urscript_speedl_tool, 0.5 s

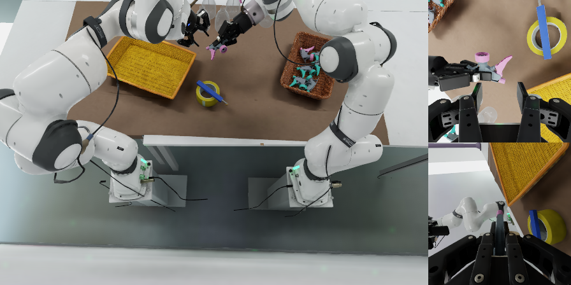R 11 845 738, -79 34 -52, 33 94 11, 15. L -46 737 671, 37 90 24, -73 44 -52, 48. Camera 1054, 0 94 33, 100 0 0

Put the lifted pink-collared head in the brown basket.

speedl(in_tool([-0.112, 0.107, -0.220, -0.46, 0.32, 0.40]), a=5) # right
rq_move(254) # right
speedl(in_tool([0.000, 0.000, 0.000, 0.00, 0.00, 0.00]), a=5) # left
rq_move(119) # left
